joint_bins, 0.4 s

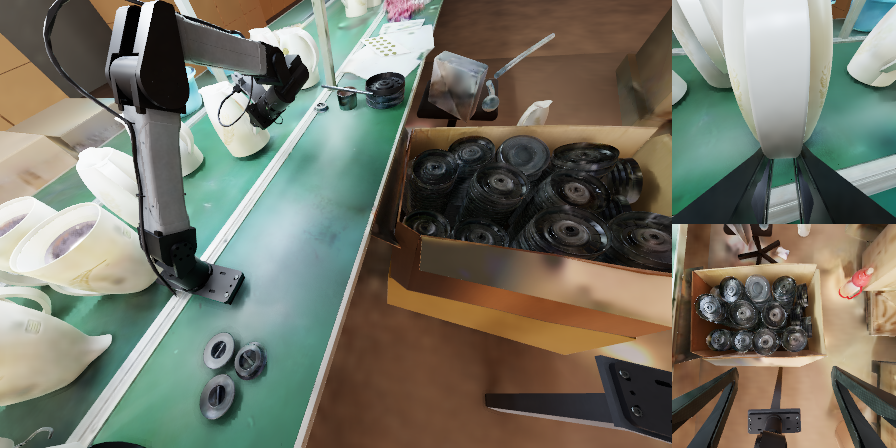R joints -14 77 98 -84 -7 -11, 275 -448 322, 48 0 -88, -1 -100 -1, 98. L joints -10 127 98 -53 -58 -82, 464 461 114, 22 82 -52, 97 -25 3, 24. Camera -87 -17 441, 53 30 -79, 28 -94 -17

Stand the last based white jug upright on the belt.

128 128 128 128 128 128 255 125 131 124 132 126 125 36
